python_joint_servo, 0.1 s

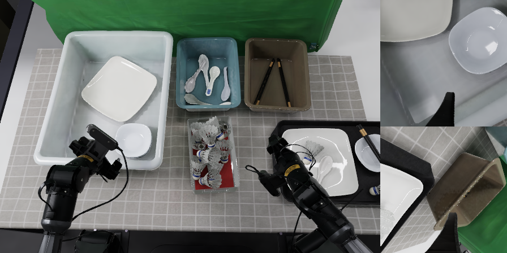R joints 31 53 -37 -34 36 -78, 262 -220 194, 75 8 -65, 48 61 63, 66. L joints -6 53 -52 0 60 33, 236 277 218, 53 -3 -84, -53 -79 -30, 78. Camera -16 -5 1016, 38 5 -92, 2 -100 -4
right.servo_j([0.533, 0.924, -0.638, -0.587, 0.626, -1.364])
right.gripper.move(0.066)
left.servo_j([-0.109, 0.932, -0.915, -0.002, 1.048, 0.573])
left.gripper.move(0.078)

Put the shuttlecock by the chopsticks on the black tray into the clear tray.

right.servo_j([0.389, 0.843, -0.639, -0.515, 0.710, -1.100])
right.gripper.move(0.067)
